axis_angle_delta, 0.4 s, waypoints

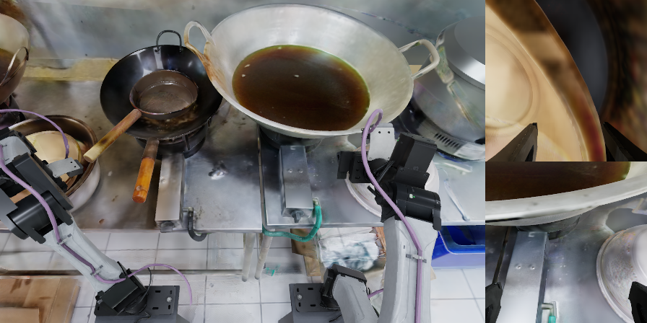R 274 -304 303, 82 0 -57, 1 -100 0, 90. L 302 542 83, 7 7 -100, -71 -70 -10, 45. Camera -117 4 856, 56 -3 -83, -2 -100 3

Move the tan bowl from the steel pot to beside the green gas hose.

left position: 0.1 -0.3 -0.6; rotation: -0.59 -0.45 0.67 1.2; gripper: 4.4
